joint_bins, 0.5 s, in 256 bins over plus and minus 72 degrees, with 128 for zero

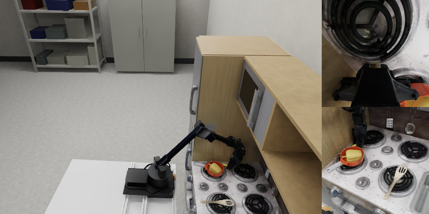R joints 22 48 -16 11 63 43, 376 175 14, -15 10 -98, -46 -89 -2, 21. Camera 36 -755 970, -3 85 -53, 100 4 0

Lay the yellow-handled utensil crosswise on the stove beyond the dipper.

129 123 138 123 117 119 7
